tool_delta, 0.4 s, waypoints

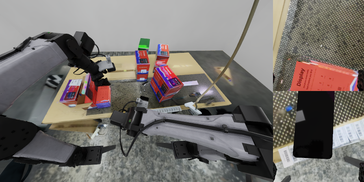R 32 476 139, 17 85 50, 96 -4 -27, 94. L -177 351 320, 31 92 26, 36 14 -92, 93. Camera 546, 1 84 54, 100 -2 0

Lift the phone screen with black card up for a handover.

R504494525499508503500 L497501500499507516501
